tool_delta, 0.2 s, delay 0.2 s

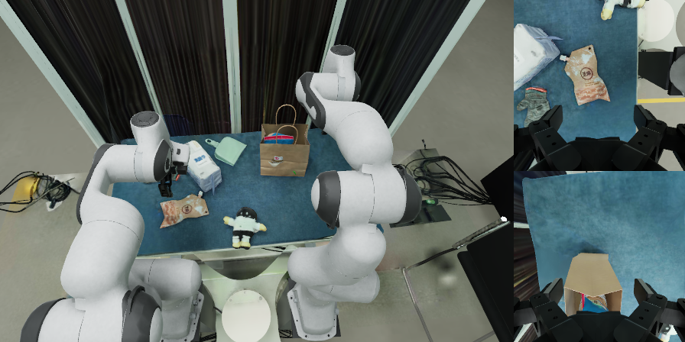R 271 882 760, 4 100 0, 1 0 -100, 85. L -276 912 507, -2 100 -2, 2 -1 -100, 85. Camera 1220, 2 85 52, 100 -2 0

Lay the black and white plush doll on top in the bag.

R536521487499496498499
